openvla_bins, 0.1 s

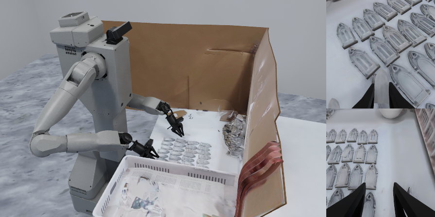R -39 288 1670, 84 52 13, -26 62 -74, 37. L 125 177 1951, 55 83 -10, -76 44 -48, 18. Camera 1306, 0 -83 -56

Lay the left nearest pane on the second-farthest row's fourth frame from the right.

128 128 128 128 128 128 105 129 132 121 128 126 127 38
